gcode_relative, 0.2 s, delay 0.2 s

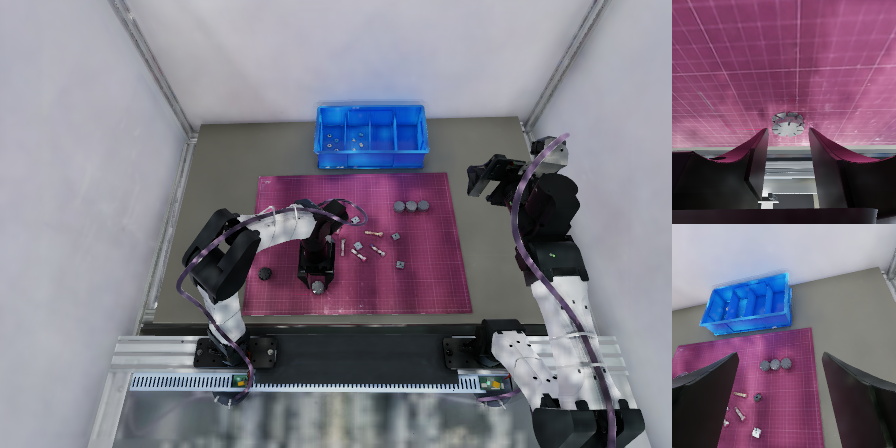R 311 -282 323, 98 7 -17, 2 -96 -28, 84. L 178 107 24, -13 1 -99, -2 -100 -1, 39. Camera -156 14 957, 48 4 -88, 1 -100 -4

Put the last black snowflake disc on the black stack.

T2 G91 G1 X10.7 Y5.0 Z10.7 A0.6 B-0.3 C0.1 S38.4
